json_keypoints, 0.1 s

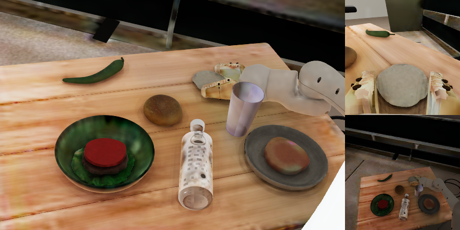R 745 -150 16, 53 80 -29, 83 -55 0, 96. Camera -110 220 704, 71 -24 -67, -20 -97 13
{"arm": {"points": [681.5, -246.1, 50.5, 696.9, -118.3, 15.7, 793.6, -182.7, 16.0]}}

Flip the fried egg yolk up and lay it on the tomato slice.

{"arm": {"points": [681.8, -246.4, 55.2, 698.9, -119.7, 20.4, 792.3, -182.0, 20.7]}}
